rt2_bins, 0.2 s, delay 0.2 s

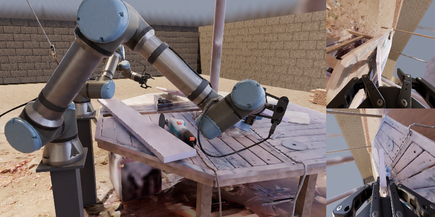R 709 -477 203, 62 70 -36, -38 -13 -91, 22. L 563 901 95, 82 -50 -27, 38 14 91, 77. Camera 201 -1193 421, 21 94 -26, 98 -21 0

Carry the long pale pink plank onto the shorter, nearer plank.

0 128 128 128 128 128 128 254 134 125 123 129 128 128 87
